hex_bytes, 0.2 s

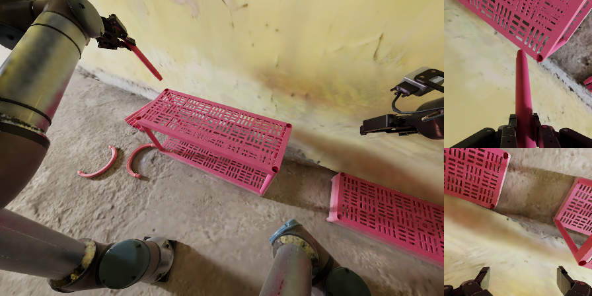R 396 338 254, 7 88 47, -99 2 10, 87. L -368 272 656, 48 73 49, -83 56 -1, 24. Camera 774, -4 84 53, 100 5 0

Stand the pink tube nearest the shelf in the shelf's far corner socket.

80080080080080080001981077280C8197E5949FF3
